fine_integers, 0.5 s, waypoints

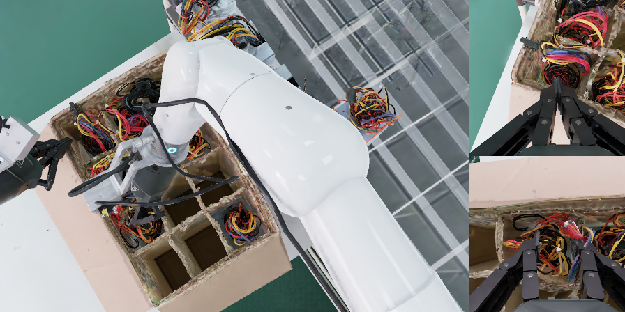R 412 61 268, -15 46 -88, 99 10 -11, 35. L 571 113 293, 30 -60 -74, -89 -45 0, 0. Camera 233 -63 1305, 19 -9 -98, -42 -91 0
41195,6090,26815,-18257,-19662,-3392,3460,57066,11288,29325,22313,-13692,8666,0

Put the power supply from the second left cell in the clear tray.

41663,6201,26469,-18259,-19685,-3451,0,56971,11483,29111,22366,-13718,8578,8
